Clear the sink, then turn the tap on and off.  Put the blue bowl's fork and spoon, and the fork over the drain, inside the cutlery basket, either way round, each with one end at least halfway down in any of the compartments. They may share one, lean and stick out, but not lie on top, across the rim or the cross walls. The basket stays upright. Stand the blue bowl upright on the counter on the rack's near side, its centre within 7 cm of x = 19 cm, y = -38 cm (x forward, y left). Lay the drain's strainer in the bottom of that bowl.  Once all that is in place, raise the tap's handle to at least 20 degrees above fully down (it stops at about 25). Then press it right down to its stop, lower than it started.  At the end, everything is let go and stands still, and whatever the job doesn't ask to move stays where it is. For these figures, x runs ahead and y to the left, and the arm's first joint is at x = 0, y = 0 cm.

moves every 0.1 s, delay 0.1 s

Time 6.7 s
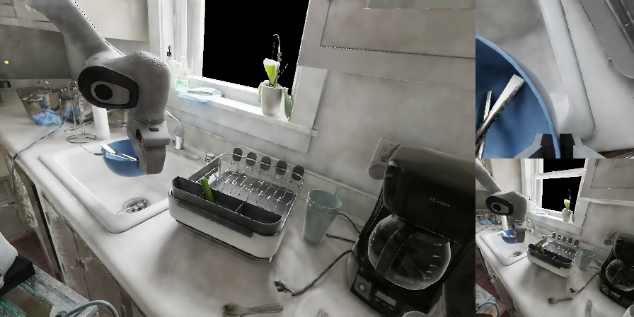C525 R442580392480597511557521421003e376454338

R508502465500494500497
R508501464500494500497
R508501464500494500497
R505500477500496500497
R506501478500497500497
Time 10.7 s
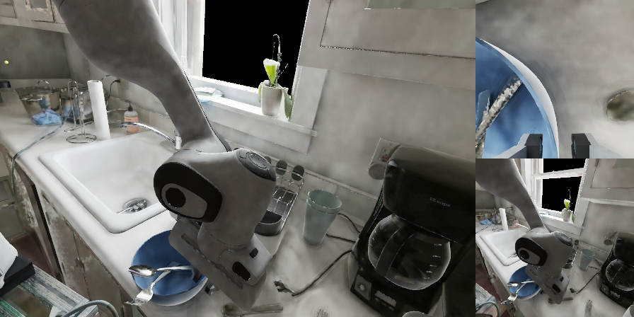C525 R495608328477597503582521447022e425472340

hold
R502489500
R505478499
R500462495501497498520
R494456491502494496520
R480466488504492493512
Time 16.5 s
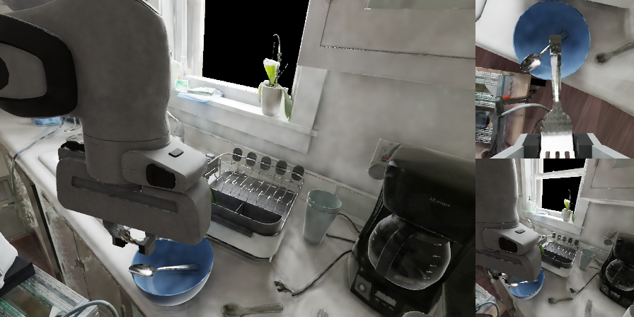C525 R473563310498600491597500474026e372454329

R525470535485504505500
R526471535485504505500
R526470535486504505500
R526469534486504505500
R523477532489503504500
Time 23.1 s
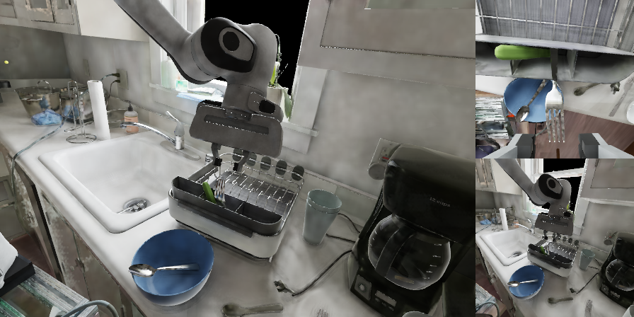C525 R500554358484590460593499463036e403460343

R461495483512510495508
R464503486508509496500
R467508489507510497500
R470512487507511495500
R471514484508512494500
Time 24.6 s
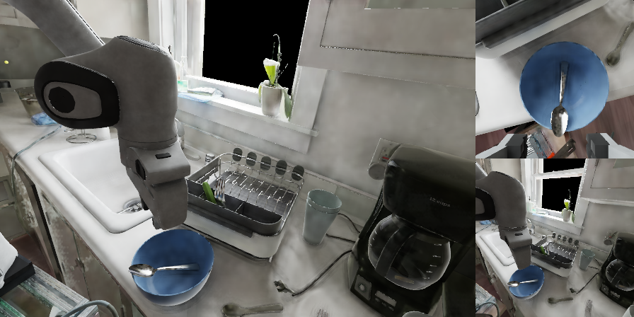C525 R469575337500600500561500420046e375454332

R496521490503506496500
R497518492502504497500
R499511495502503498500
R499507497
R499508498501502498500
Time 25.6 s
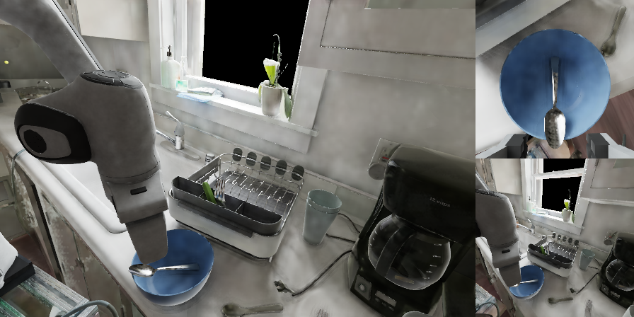C525 R467585332508600505550500414046e381454332

R500504499
hold
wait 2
R500510500499500501500
R499519500499500502500
R500527501498500503500
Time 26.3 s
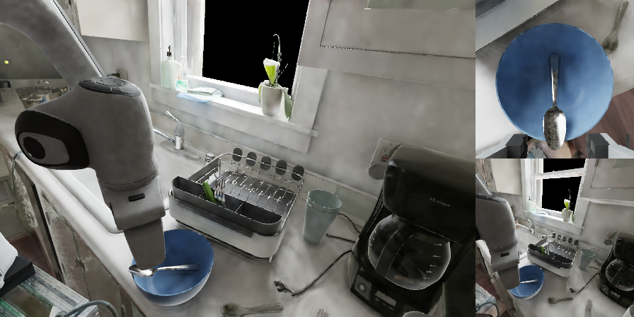C525 R467589331508600505550500413046e385455332

R501526501498500502500
R501525501498500502500
R500525501499500502500
R501519501
R502514501
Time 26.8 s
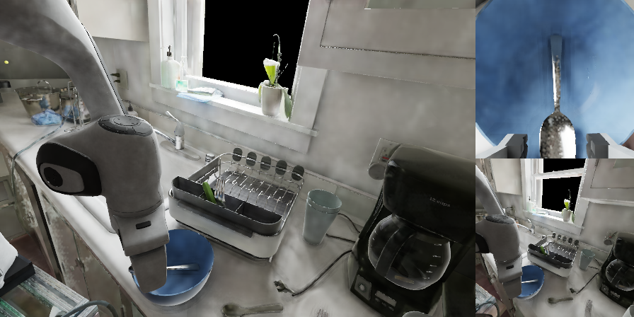C525 R466603332503600502550500413046e401459336

R501510501
R501511500
R501506500
R501502500
R500499501500500500494
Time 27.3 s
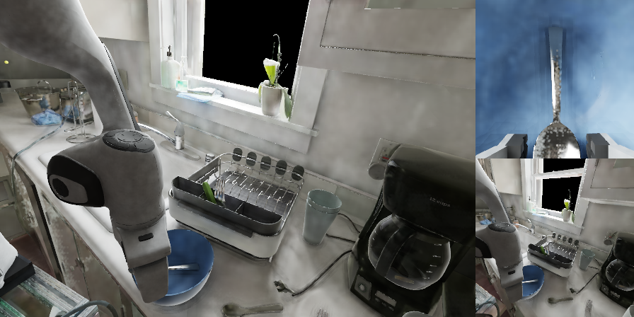C525 R467607332503600502550500413046e408461337

R500499501500500500494
R500499501500500500489
R500499500500500500489
R500499500500500500489
R500499500500500500489
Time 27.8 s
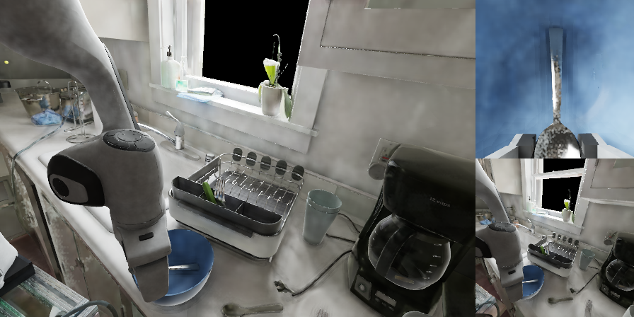C525 R467607332503600502550500414032e407461337

R499500501500500501494
R499500501500500501494
R500487501500500500494
R501475500500500500504
R502459502497498506500
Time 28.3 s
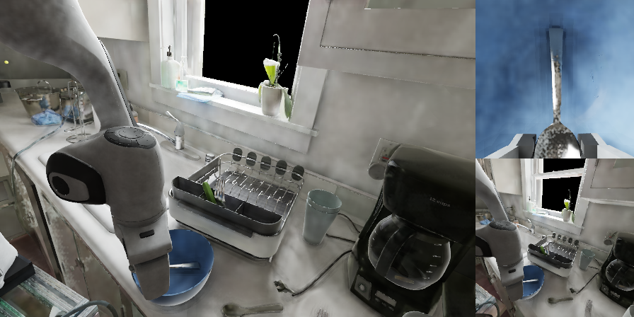C525 R467604332503600502550500414032e404460336

R504454503493496511500
R509453504490496515500
R509457506490495515500
R506463511490495516500
R504463514489495515500
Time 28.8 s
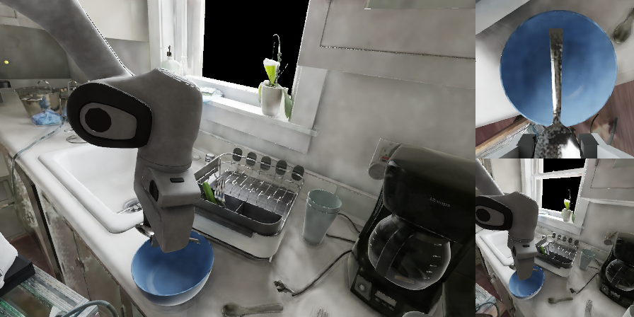C525 R469582334482598488557500418032e388455333

R499464519489495515500
R497465522488495514500
R495468526488494514500
R494469528488494514500
R494469529488495514500
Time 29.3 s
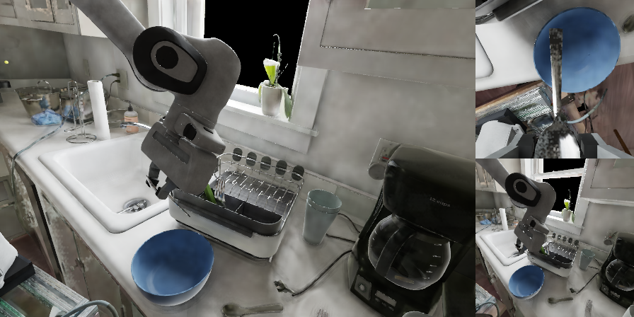C525 R467562346459584463566500425032e390456339

R494469529488495513500
R497472534488495513500
R499474539487495513500
R504485536490497510500
R507494528495499506500
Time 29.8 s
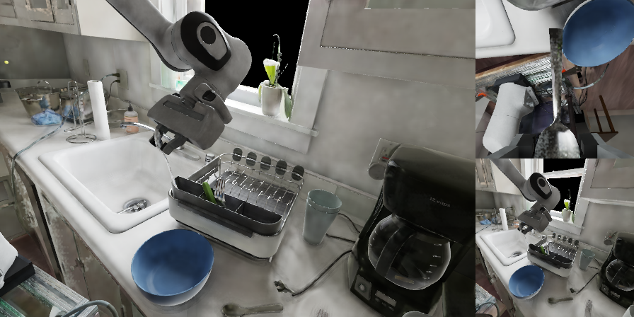C525 R465549362448565444572499431032e398459346

R507499517498500503500
R504498515498500503500
R503498515498499502500
R502500510
R502500507500500501500
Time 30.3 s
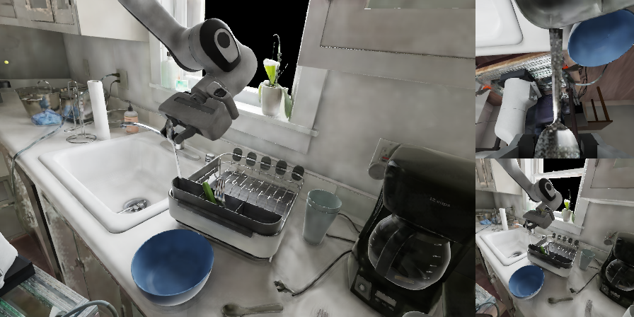C525 R468548371445559440573499432032e406463353

R502501507500501502500
R503502509
R503502509499500501500
R502501509
R501500507
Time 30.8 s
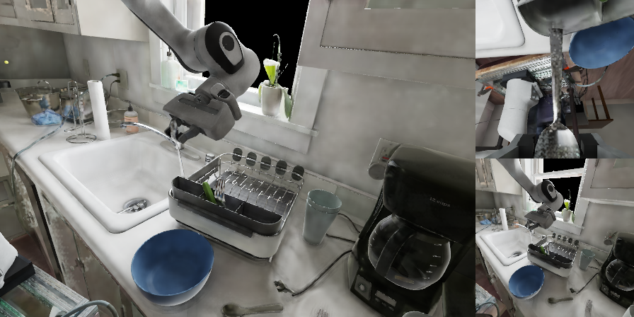C525 R469548374444558440573499432032e408464355

R501501504
hold
hold
hold
hold
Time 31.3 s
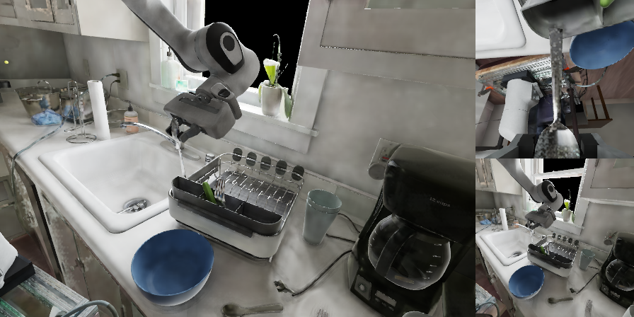C525 R469548375445558440573499432032e409465355

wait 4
R500511499
R499522499501500500500
R499531500
R498531500501500499500
R499528502
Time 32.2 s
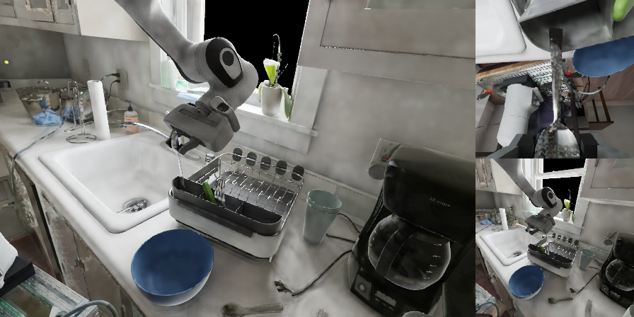C525 R469557375444558440573501432032e411467357

R499528502501500499500
R500529503
R500529503
R500522502501500499500
R500516502
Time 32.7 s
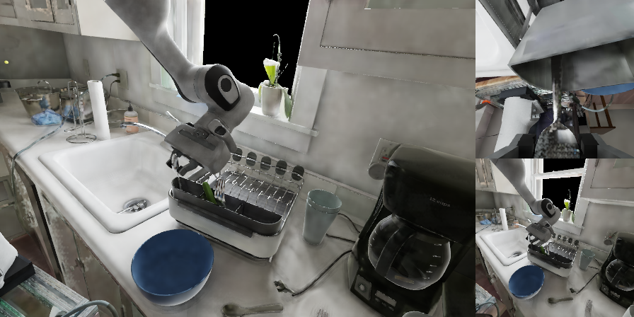C525 R469572376444559441573501432032e416470359

R500510501
R499511500
R499508500
R500502500
R500499500500500499514
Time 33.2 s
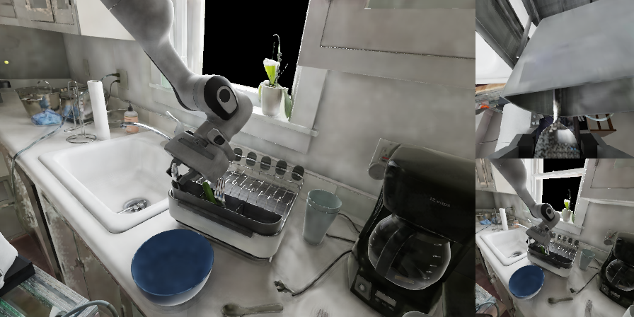C525 R469577376445559442573501432032e418472360

R500499500500500499510
R499500499500500499507
hold
hold
hold
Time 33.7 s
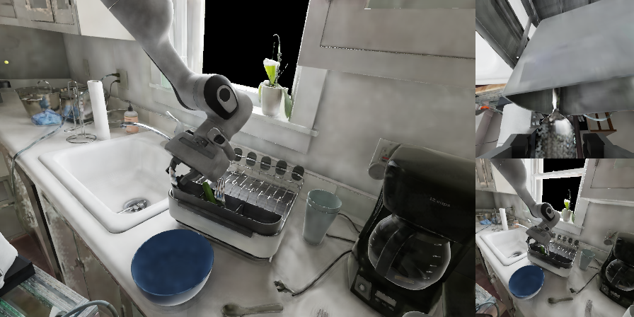C525 R469577377445560442573501432040e418472360

hold
hold
R505491506
R511482512
R508467520502496499500
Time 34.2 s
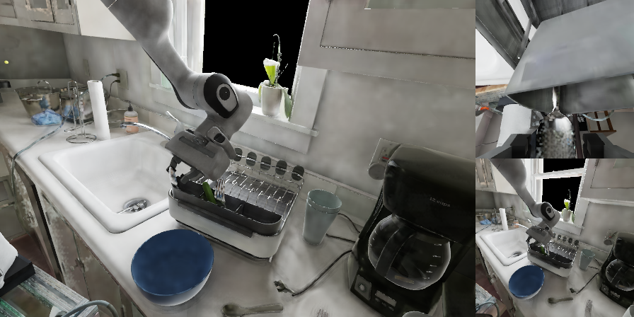C525 R470575378446560442573500432040e416471360

R500460525504492498500
R489460524505489496500
R485463521506487495500
R489477512505491497500
R493485508503494498500
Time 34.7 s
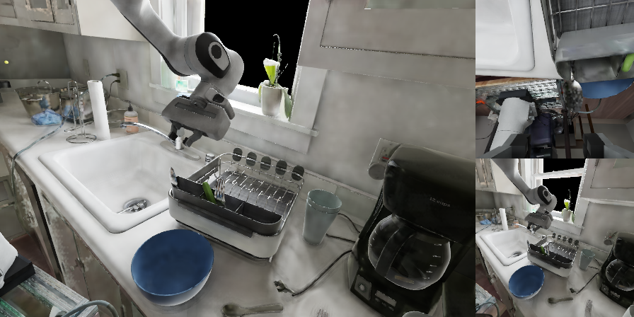C525 R468556389460568439584500445040e407465359

R498495503
hold
hold
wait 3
R500501501e501500500
R500504504502498501500e501501501
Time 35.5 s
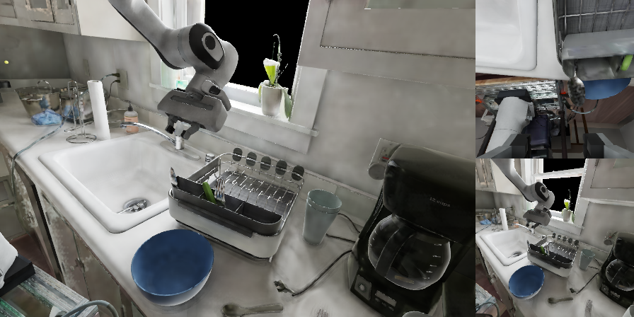C525 R467553391463570439586501448040e404463357

R500508507503495503500e502502503
R499512511505493504500e502503506
R498516515506491505500e503504507
R497519518508489506500e503504508
R496522520509488507500e504505509
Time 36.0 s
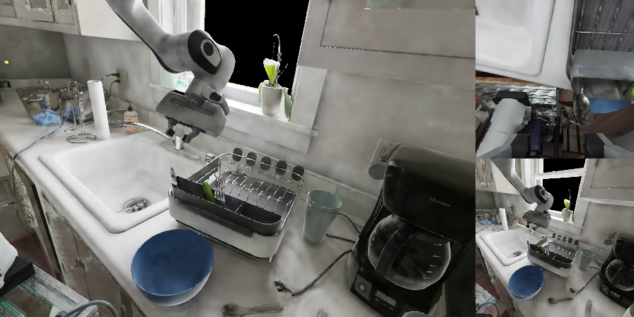C525 R466559396465572440591510460040e405464360

R495525523510486508500e504506511
R494526526510484509500e504507513
R492529528511482509500e504508514
R490531529512481510500e504508515
R488532530512480510500e503509515
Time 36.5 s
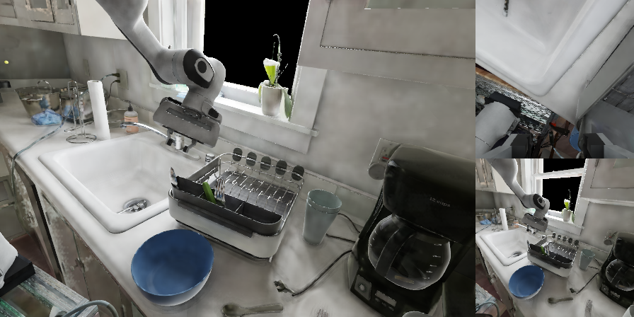C525 R462574411471579446595532497040e407468367

R487533530512479511500e503510517
R485535532513477511500e502511518
R483536531513476511500e501511518
R482537531513476510500e500512519
R480537531513475511500e499512519
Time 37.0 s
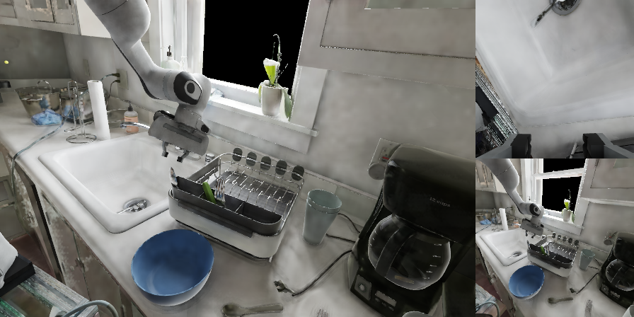C525 R454590426476585452580545540040e408473374

R479537530513474510500e498513520
R477536528513474510500e496513520
R475536527513474509500e495513520
R475536525512474509500e495514520
R475536524512473508500e494515520
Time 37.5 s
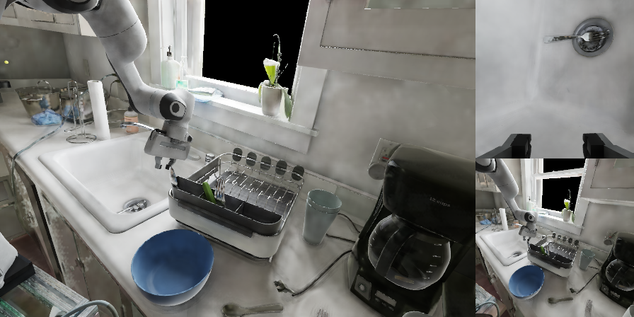C525 R440611443481591463535541584040e406481386

R475534522512473507500e493515520
R475533520511474506500e491515519
R474532517510474506500e490515518
R475531516510475505500e490516518
R476529514510476504500e489515516
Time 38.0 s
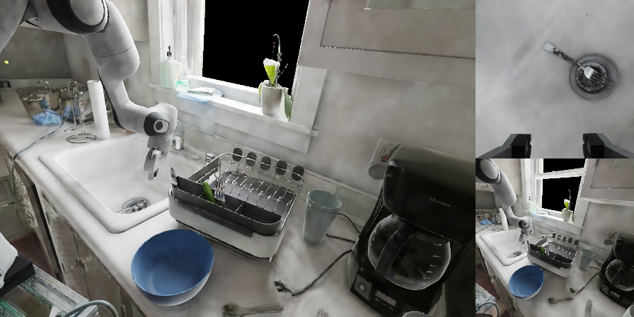C525 R427626452485595473489526596040e403488394

R477527511509476504500e489514515
R479526509508476503500e489515514
R480525508508478502500e489514513
R481522506507479501500e488513512
R483520504506480501500e488512511
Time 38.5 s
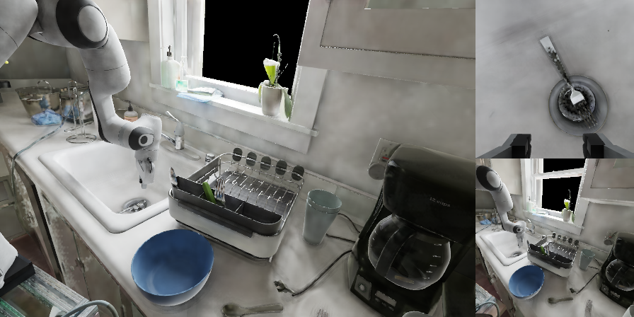C525 R415640458489598482446510584040e398496402

R485518504506482501500e489512510
R487517503506484500500e490511509
R488515502505486500500e491510508
R490512501504488499500e491508506
R493509501503490499500e493507505
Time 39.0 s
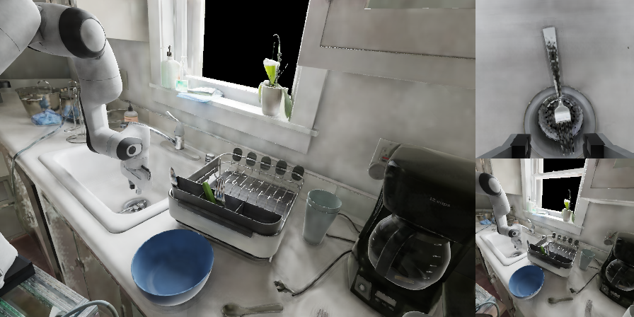C525 R406649459492599489423501564040e393501406

R495508500502492499500e494506504
R496506500502494500500e496505503
R499504501501496500500e497503502
Re498501501
hold
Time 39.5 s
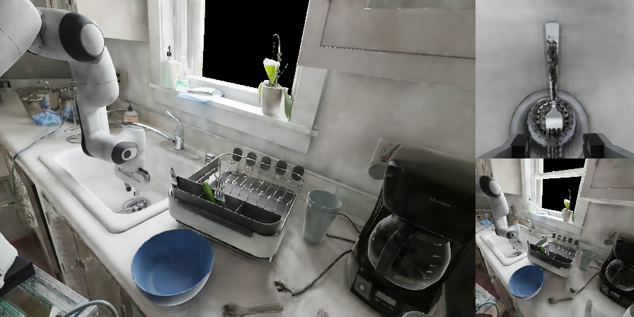C525 R404651460494599491416500555040e391503408

hold
hold
hold
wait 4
R499506498497500501494
R498511496495500503494
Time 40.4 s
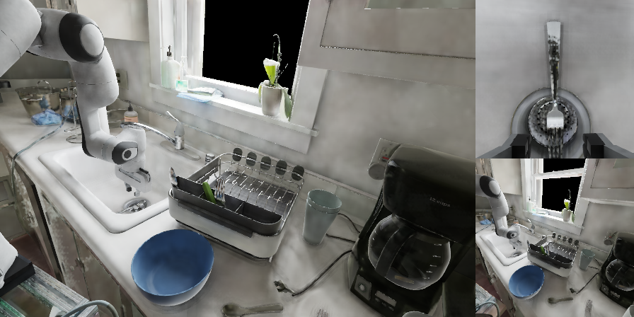C525 R404652459494599490416500554039e391504408

R498516496493500505489
R498516497493500505492
R498515497492500505491
R498514498493499505500
R497512498493499506500
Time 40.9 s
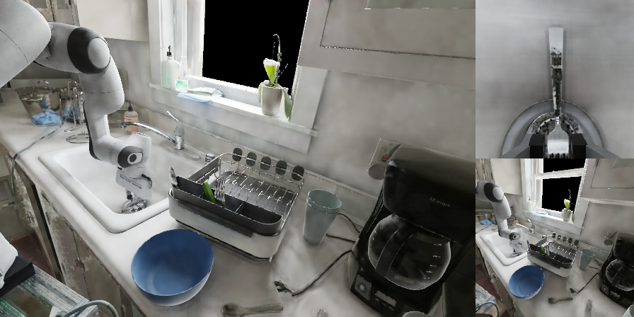C525 R403660457486596477416501554019e394511410

R499512499493500506500
R499511499493500505500
R498511499494500503500
R498509498497500502500
R499507498
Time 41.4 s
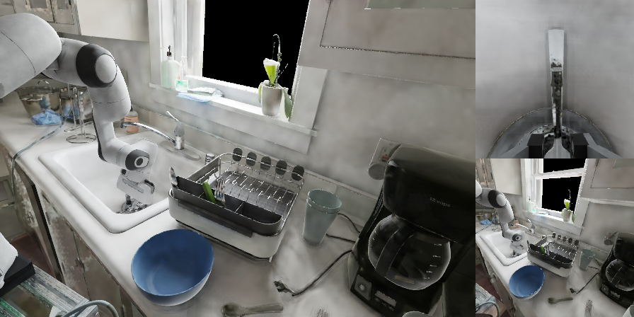C525 R402666455479592466415500553020e396519411

R499507498
R498507498
R498505499
R499502500
R500500500
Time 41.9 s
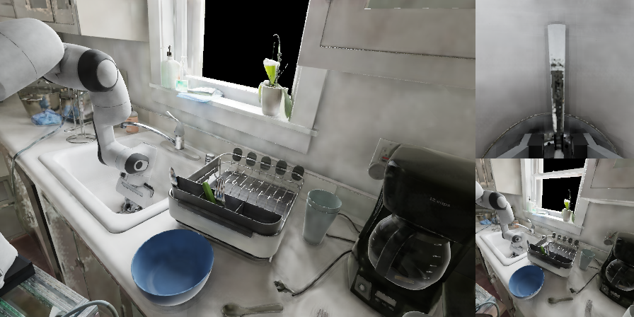C525 R401669454478591465415500553020e396521412

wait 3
R500500500500500500494
R500500499500500500494
R500500499500500500490
R500500500500500500494
R500500501500500500494
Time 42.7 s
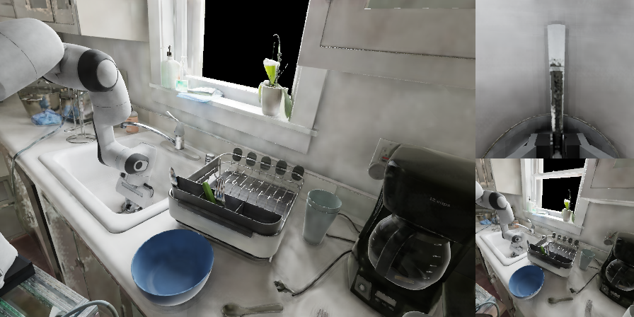C525 R401669454478591465415500553010e396521412

R500500500500500500495
R500500500500500500495
R500500500500500500495
R501491501504500498504
R501482502507501495500
R502465498511504492500
R502456495513506491500
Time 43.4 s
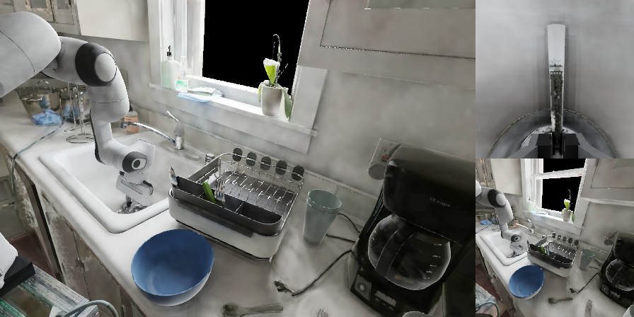C525 R402664455482594473416500555009e395516410

R506453492512511491500
R508455490510515492500
R510456492508516492500
R509455492507516493500
R508455492505517493500
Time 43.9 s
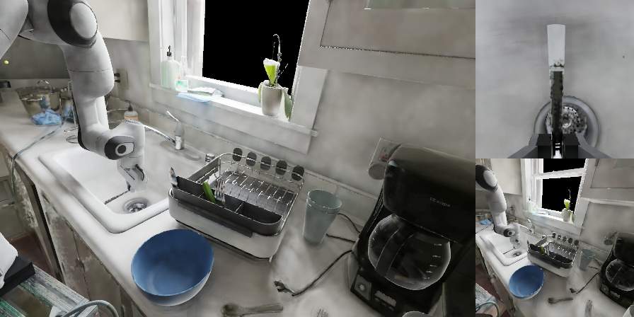C525 R406641453494600494432500573009e390493402

R509455493504518494500
R509455493503518495500
R508455493502518496500
R509456493501518497500
R509456494500519497500
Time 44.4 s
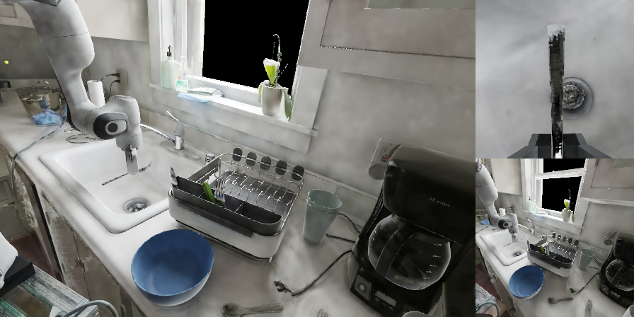C525 R411617450502600501460500592009e381476389

R509456495500519497500
R509456494500519497500
R508458494500518498500
R508461493499516498500
R506471495499512498500
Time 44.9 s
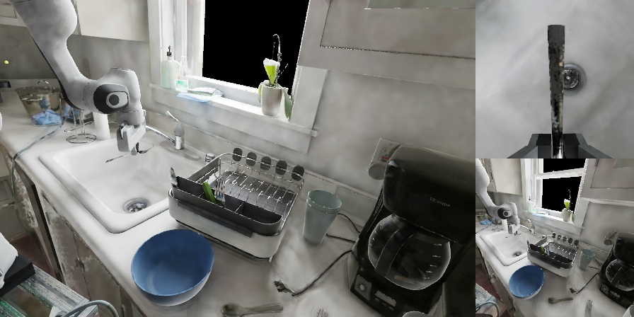C525 R416595448507600501494499600009e376464374

R504480497499508498500
R501493498499504499500
R500498499
hold
hold
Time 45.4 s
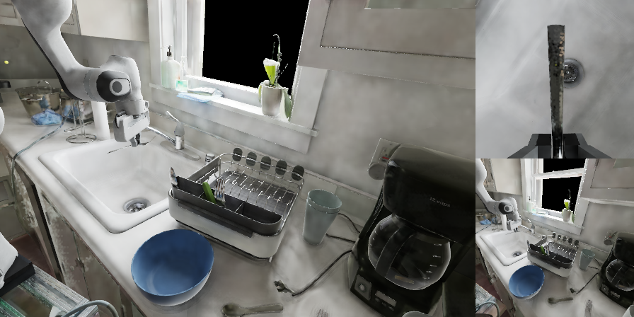C525 R418588447509600499504500600009e377461367

hold
R502499499499501500500e501500500
R507499497498504500500e503500500
R515498493495509500500e506501500
R522497489493514500500e509501501
R528495485490517500500e512501501
R533492481488520499500e514502501
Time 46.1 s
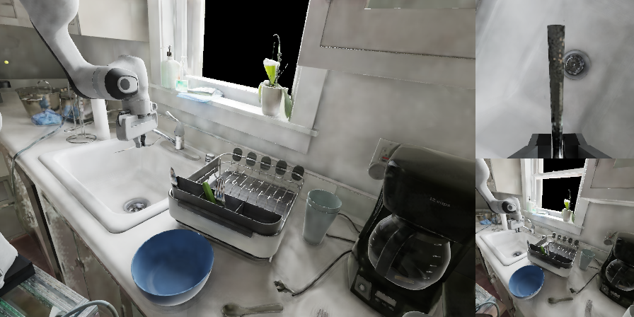C525 R424587443507599490521508597009e380461367

R539489475486524497500e516502500
R543485470485527495500e517502499
R545483464484528494500e519502498
R547478459483529493500e520502497
R547474455482530491500e521502495
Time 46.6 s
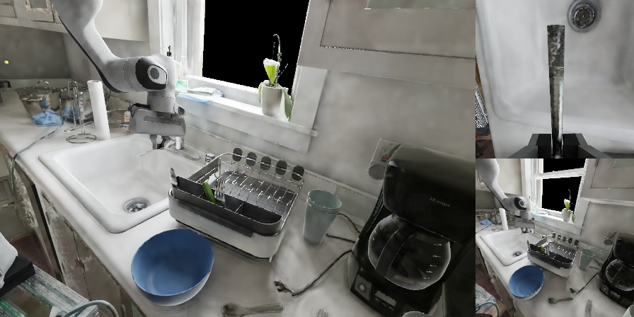C525 R446580426502592461565528571009e389462366

R545470451481531489500e520502494
R543468449481530487500e520502493
R540466447481529487500e519502491
R535464448482528487500e518502490
R529464450483526488500e516502490
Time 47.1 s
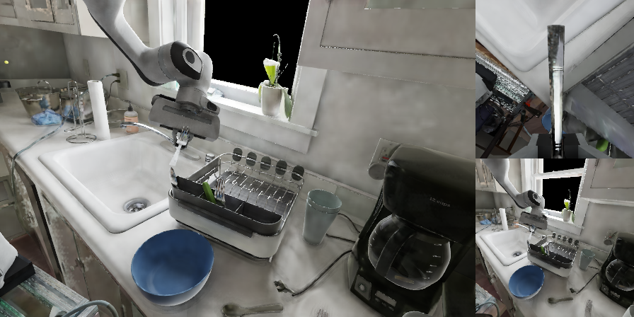C525 R469564397490575434596524512009e399463362

R523466455484522489500e514502490
R518470461485519490500e512502491
R514476468488515491500e510502493
R509482477491511494500e507501495
R504490488495506497500e504501497
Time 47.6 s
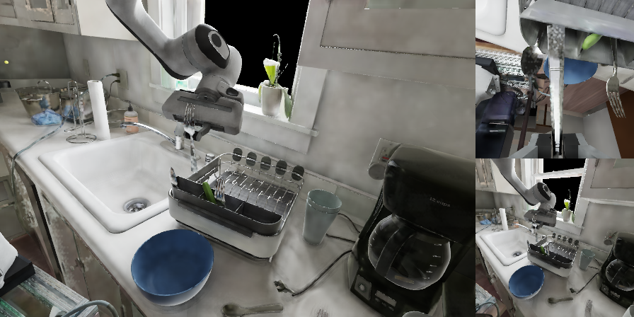C525 R479548376476559423596503472009e405464358

R501496497e502501499
hold
hold
hold
hold
R499510497499498500500
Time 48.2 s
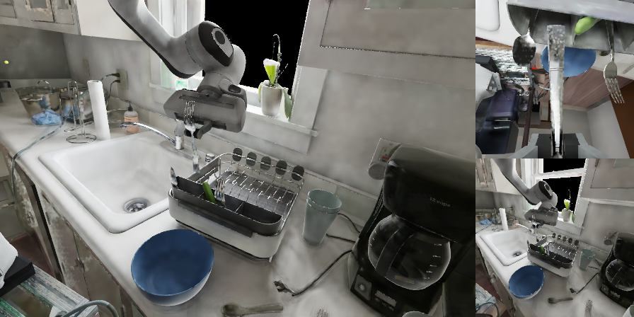C525 R480546374474557422595501469009e406464357

R498519494498496500500
R498528493499495500500
R499527494500496500500
R501525496
R501525498501498499500
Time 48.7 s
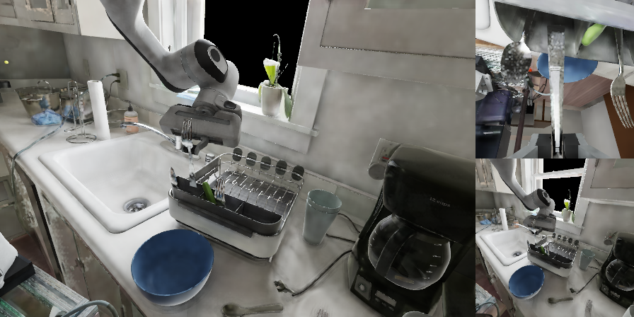C525 R479558371478555420597501475009e407465358

R502527500
R501526500502499499500
R501526500
R502525499502500500500
R501519499
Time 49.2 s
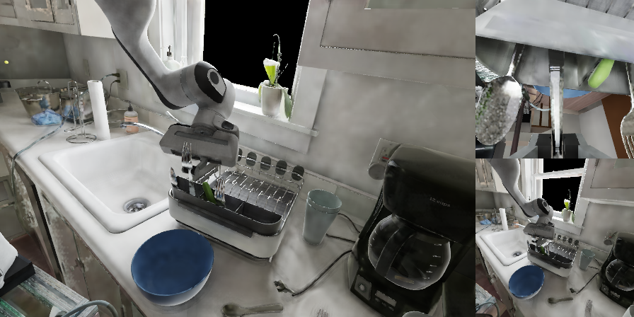C525 R479570371480557420597501476009e411467360

R501513500502501499500
R500509500
R500509500502500500500
R500507499
R500503499
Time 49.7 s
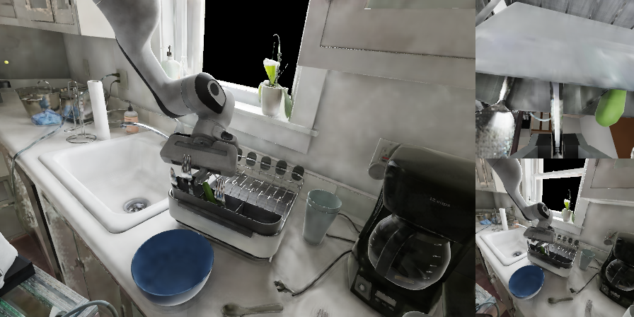C525 R480576371480559422597501476009e413469361

R500499500501500499514
R500499500501500499510
R500499500501500500508
hold
hold
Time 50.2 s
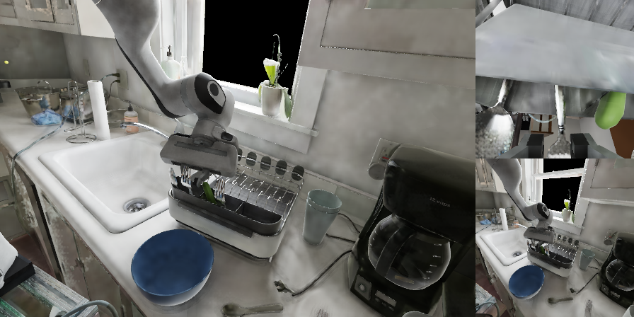C525 R480577371481560422597500476019e413469361

hold
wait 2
R502490508
R503480517
R496463527503500499505
R489456529506500499505
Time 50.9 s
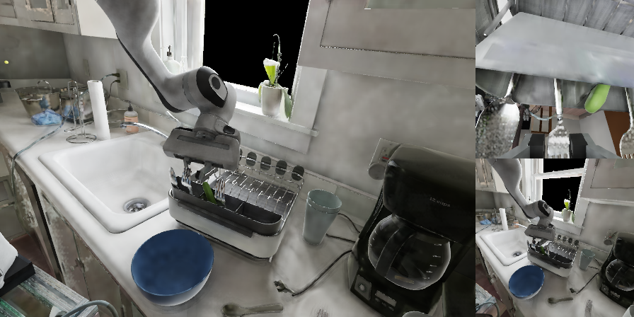C525 R481571375481561423597500476019e411468361

R482454525508500498505
R481457522508501498500
R485471516506500499500
R489480510504500500500
R495493503
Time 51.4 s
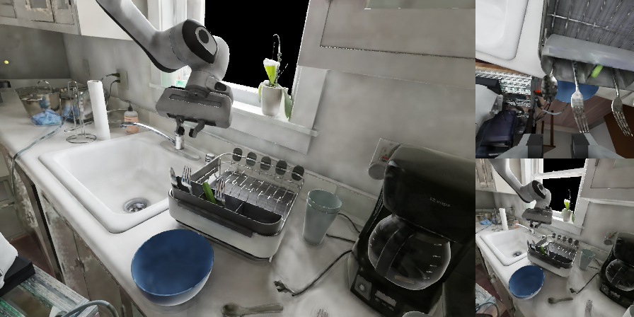C525 R473551387483571432597500476021e400461356

R498498501
R500500500
R500501500
R500503502500500499500e501500501
R500510509501499498500e503502504
R500521519503498497500e505504509
